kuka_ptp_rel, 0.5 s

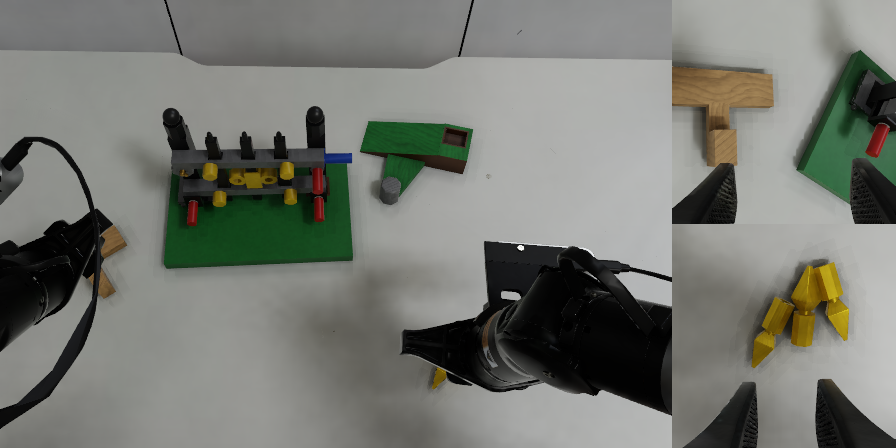R joints 46 84 -34 -11 37 59, 180 -148 92, 16 5 -99, -10 -99 -6, 24. L joints -20 73 -18 -81 -12 22, 274 250 130, 66 -2 -75, 50 -74 46, 47. Camera 11 -14 700, 47 0 -89, 1 -100 0

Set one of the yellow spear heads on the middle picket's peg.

R: PTP_REL {A1 -0.42, A2 3.38, A3 0.62, A4 -0.15, A5 -2.80, A6 0.61}
R: GRIP(23.1)
L: PTP_REL {A1 33.11, A2 -8.23, A3 -4.17, A4 -1.87, A5 44.15, A6 29.95}
L: GRIP(67.2)
